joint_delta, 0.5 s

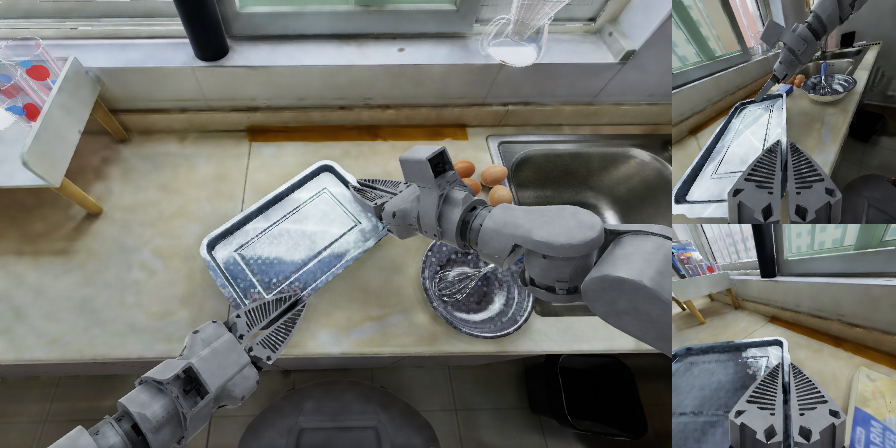R joints -20 -49 -43 -105 61 -38 -2, 649 -45 66, 62 54 -57, 61 -79 -9, 10. L joints 73 72 15 -141 -37 25 4, 438 64 67, 63 -57 -52, -76 -61 -24, 8. Base. Camera 322 4 560, 46 -1 -89, -2 -100 0

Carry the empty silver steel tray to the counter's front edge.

R400557532373566479220490 L685542272664542294242492 B500500500
